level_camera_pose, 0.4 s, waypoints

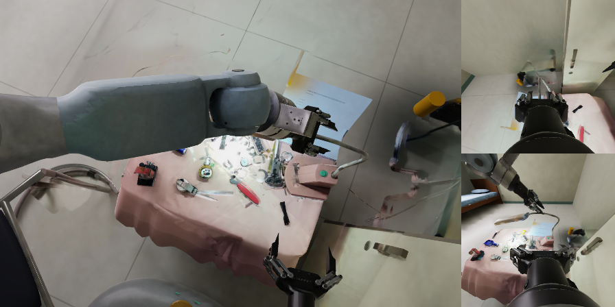R 150 715 14, 19 55 81, 97 2 -24, 104. L 216 685 222, 69 72 3, -31 33 -89, 45. Camera 949, 0 96 27, 100 0 0
R538679254519555581597502476104 L554671305569572503469533411045

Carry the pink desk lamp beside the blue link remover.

L563683306569572503469534411041
